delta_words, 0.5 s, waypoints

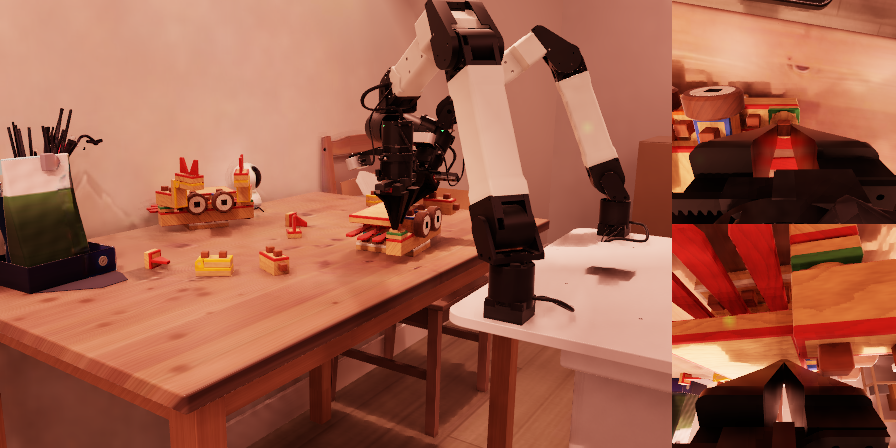R 149 243 1336, -43 70 -57, 79 -2 -61, 0. L 116 256 1207, 0 100 0, -48 0 -88, 13. Camera 334, 0 21 98, 100 0 0

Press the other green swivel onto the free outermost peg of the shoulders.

R right 6 down 14 away 4 tipaway 2 cw 1 tipright 2 L right 1 away 1 tipaway 0 open 14
